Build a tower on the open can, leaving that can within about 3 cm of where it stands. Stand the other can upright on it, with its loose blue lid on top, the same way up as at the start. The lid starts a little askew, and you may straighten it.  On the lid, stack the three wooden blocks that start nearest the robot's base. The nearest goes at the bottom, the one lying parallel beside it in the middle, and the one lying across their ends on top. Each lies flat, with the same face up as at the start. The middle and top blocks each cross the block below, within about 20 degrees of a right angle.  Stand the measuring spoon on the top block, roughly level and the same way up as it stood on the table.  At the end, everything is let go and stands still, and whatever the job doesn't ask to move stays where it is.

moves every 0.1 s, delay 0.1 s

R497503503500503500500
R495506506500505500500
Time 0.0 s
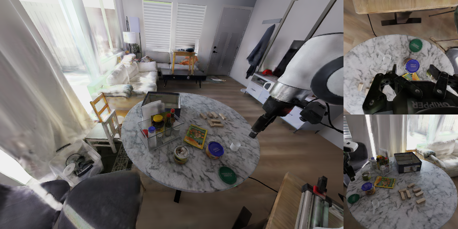C537 R596583330495600497416495445089e657475236

R487515515500513499500
R479523523500520499500
R469535535500528498500
R462544545500534498500
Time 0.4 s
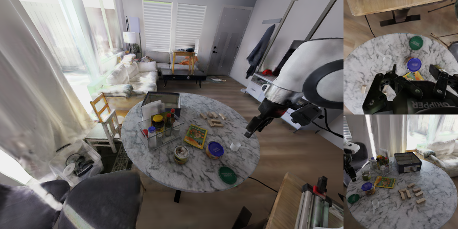C537 R593587333495600499411495455089e653474241

R458553552499539497500
R456559554498541497500
R461557549498540497500
R467553543498538498500
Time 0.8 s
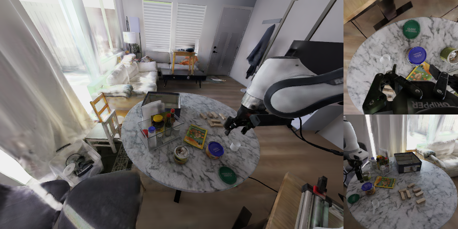C537 R583600344498600500400498490089e640473258

R477540533499530498500
R485528526500523498500
R492514518501514498500
R496505512501508499500
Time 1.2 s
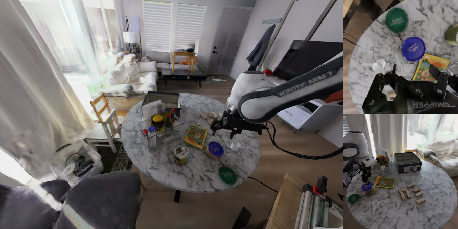C537 R576613352499600498402500519089e629477273

R499499508502504499500
R500498506502503499500
R500498505
R500498505
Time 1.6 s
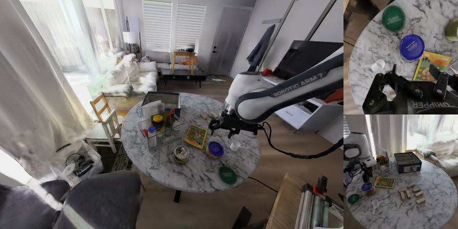C537 R575614354500600499403500524089e628478275

R500499504
R501500503
R501500502
hold
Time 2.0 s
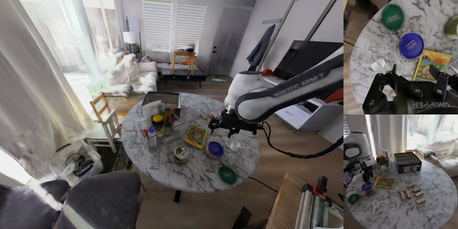C537 R575613354500600500403500525089e628478275

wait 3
R499505501500499500500
R499509502500498500500
R497520504499496500500
R495530507499493500500
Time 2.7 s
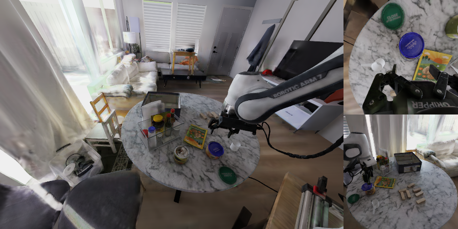C537 R575614355500600500403500525089e627478276

R494539508499492500500
R494544509499491500500
R496544505499493500500
R497541501499495500500
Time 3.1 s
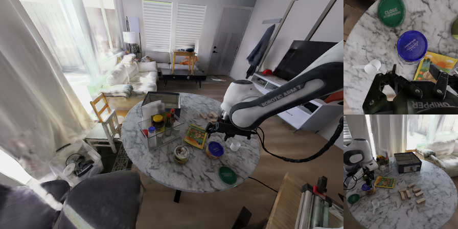C537 R573624356501600500402500520089e623482283

R498530495500496500500
R498521491500496500500
R498511486500497500500
R498505481
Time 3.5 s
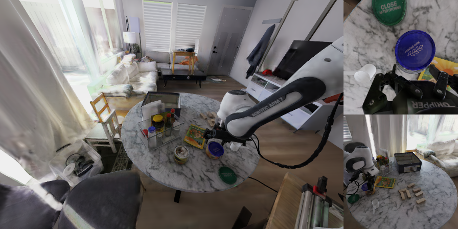C537 R572634355501600500402501518089e619486288

R500502480
R501501480
R502499484
R503497488
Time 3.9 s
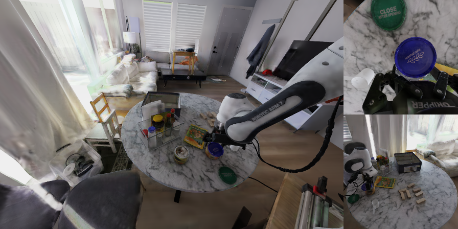C537 R571636351500600499401500517089e619486288

R504495491
R504495493
R504495493
R504494494
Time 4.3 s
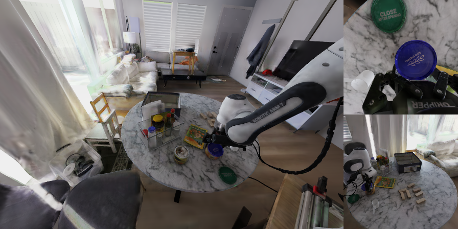C537 R571637350500600499401500516089e618486288

R504494495
R503495498
R502497500
hold
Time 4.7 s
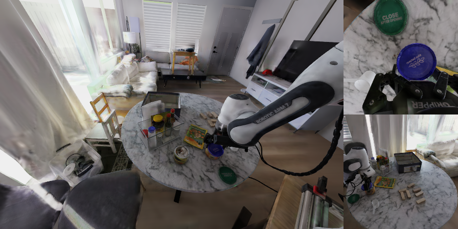C537 R572635349500600500401500516089e619485286

hold
R500502501
R500502500
R499502500
R499502500
R499502500
R500502500
R500502501
R500502501
R500502501500500500460
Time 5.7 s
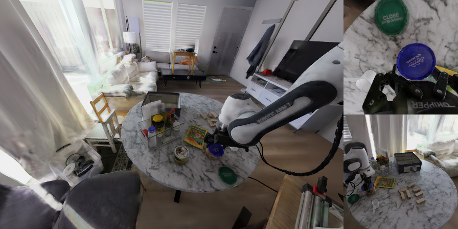C537 R572635349500600500401500516089e619484286

R500502501500500500460
R499502501500500500460
R499502501500500500460
R500498501500500500460
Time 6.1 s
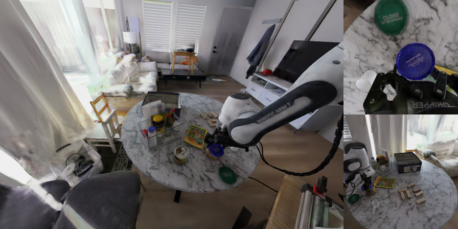C537 R572635349500600500401500516085e620484286

R500493501
R496479500
R493465499
R476451496
R460440492
R441440487
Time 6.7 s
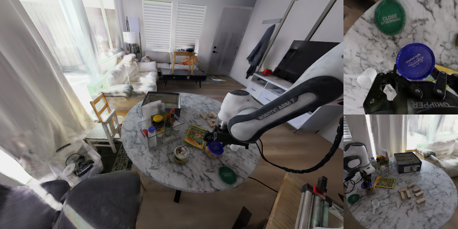C537 R569629349501600500401501516085e620483283

R429445483
R422460481
R419474482
R423487486
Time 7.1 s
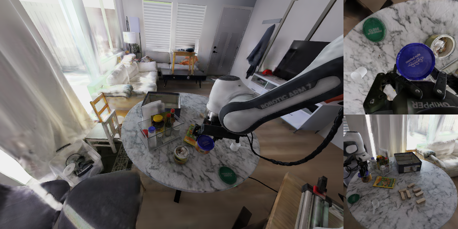C537 R549615344499600501401499516085e619481278

R426496490
R440507495
R452513499
R469516502
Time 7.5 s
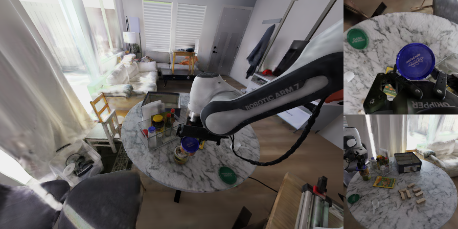C537 R529613339499600501401499516085e612485279

R481515503
R490508503
R493502503
R494497502
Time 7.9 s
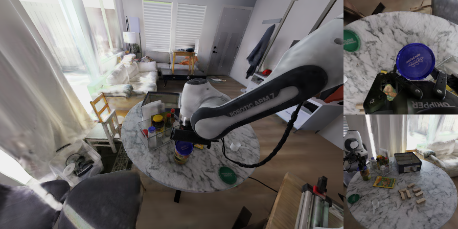C537 R524619339500600500401500516085e606489283

R496496501
R496496501
R496496501
R496497500
R497498499
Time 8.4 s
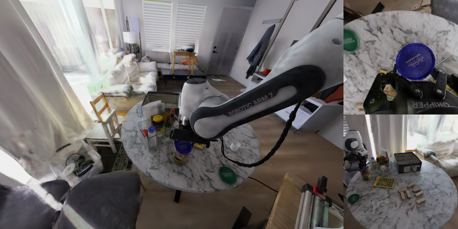C537 R523618340500600501401500516085e606489283

R499499499
hold
hold
hold
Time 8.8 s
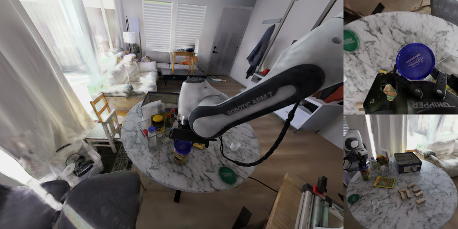C537 R522618340501600500401501516085e606489283

hold
R500503501
R500506502
R500506502
R500504502
R500504502500500501514
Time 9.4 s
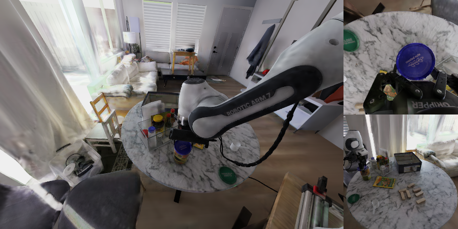C537 R522619340501600500401501516085e606490284

R500504502
R500504502
R500504502
R499498501
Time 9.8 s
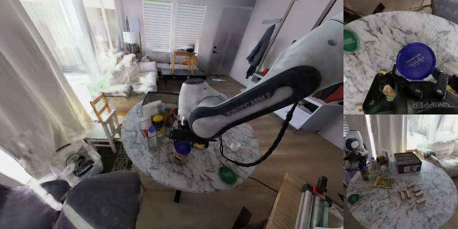C537 R523619340501600500401501517089e605490284

R498491501
R498481500
R499472500
R504459500
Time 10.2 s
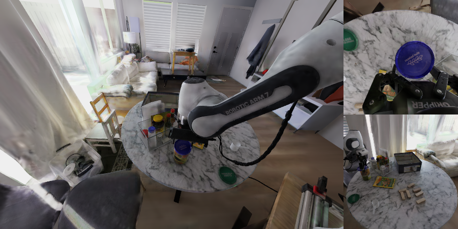C537 R522618341500600500401500517089e606490284

R508449499
R527456514499509500494
R545469528499518500494
R562488541498527500491
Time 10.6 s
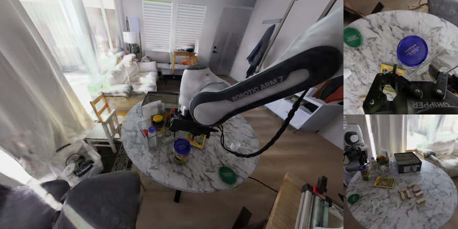C537 R523607345500600502402500521085e609487282

R572503547498531500495
R574513546497533501491
R571516544498533502494
R565518544499533503491
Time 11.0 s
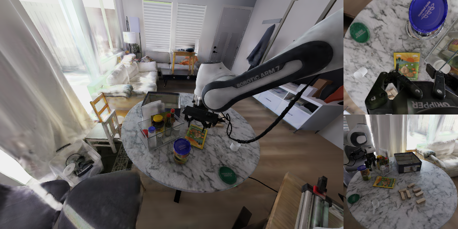C537 R544608362502600501413502549074e614486285

R562520546500533503494
R560522547500534502491
R559524549500534502494
R558524551500534502491
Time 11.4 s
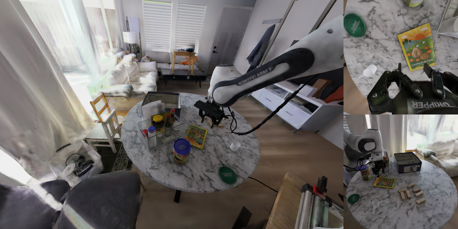C537 R565613377502600500434502575063e617487290

R557524555500534503494
R556523558501533503491
R556523560501533502494
R553525559501533502491
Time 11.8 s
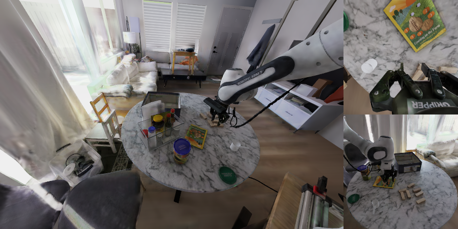C537 R586620393502600499462501593052e619492298

R550527557501532502495
R535535544500529502493
R521541532500526502500
R506537519500517501500
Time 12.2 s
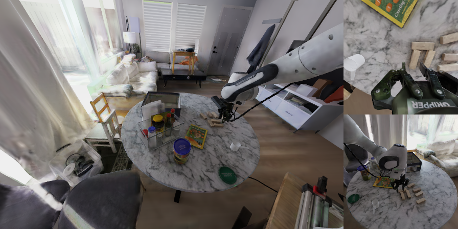C537 R603629407501600499493501600043e620500308

R496529511501510501500
R493516508501505501500
R493505506502503502500
R493498505502502502500
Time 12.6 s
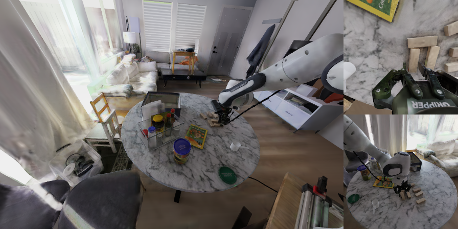C537 R605638410502600498503502600041e618507313

R493496504502502502500
R494496502
R494497502
R496497501
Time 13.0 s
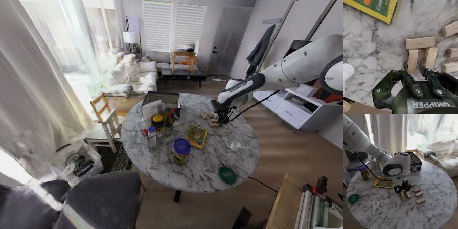C537 R604638411501600499504501600041e618508313

R498497500
R500498500
R501498499
R502499499
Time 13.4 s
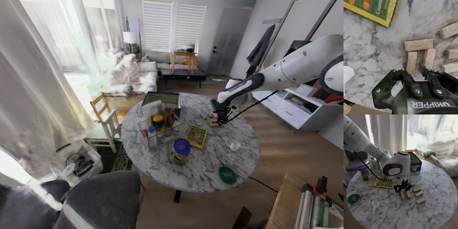C537 R603638411500600500505500600041e617508313

R501499498
R501499498
R500499498
R500499498
R500499498
R500499498
R500499498
R501507500
R501515502
R501519502
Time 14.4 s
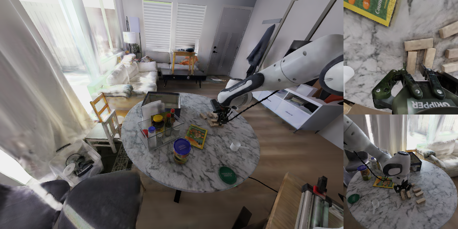C537 R603638411501600500505500600041e617508313

R501522502
R500519502
R500514503
R499509503
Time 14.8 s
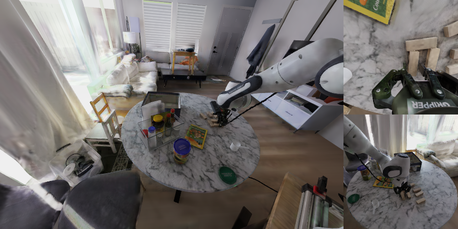C537 R604642411501600500506500600041e617509314

R498507504
R498506504500500501460
R498506504500500501460
R498506504500500501462
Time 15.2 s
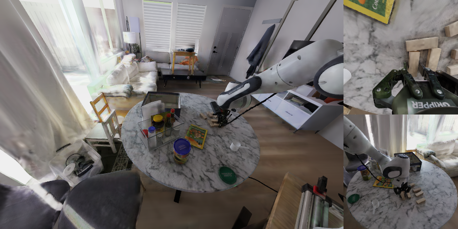C537 R604642411501600500506500600034e617510314

R499505504500499501471
R499499504500499501476
R499494503500500501476
R497480500500499500476
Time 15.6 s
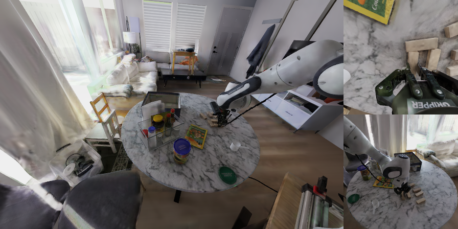C537 R603643411500600500505500600024e617510314

R494467496
R479458480500490499490
R466451462499481498490
R454451443499474497490
